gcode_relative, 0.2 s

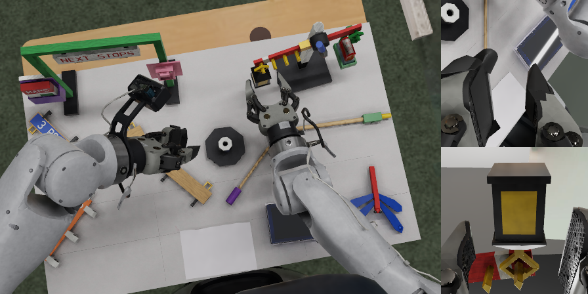R 525 -114 113, 96 10 -26, -11 99 -4, 58. L 388 53 266, 11 -72 -69, -56 -62 55, 17. Camera 225 27 1186, 17 -3 -99, -17 -98 0

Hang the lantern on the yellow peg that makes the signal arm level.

T1 G91 G1 X0.8 Y-0.4 Z0.0 A0.0 B0.0 C0.0 S57.2
T2 G91 G1 X0.0 Y0.0 Z0.0 A0.0 B0.0 C0.0 S16.9
